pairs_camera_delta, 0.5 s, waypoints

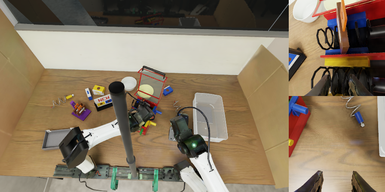R 171 177 824, 4 -3 100, 100 9 -3, 33. L -47 99 944, -4 -24 97, 83 53 17, 24. Camera 1008, 2 -54 -84

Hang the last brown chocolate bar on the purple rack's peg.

R: position x=+0 y=+0 z=+0 rotation rx=-0.1 ry=+0.0 rz=-0.1 grip=+1 | L: position x=+25 y=-18 z=+16 rotation rx=+5.3 ry=-3.9 rz=-3.9 grip=+1
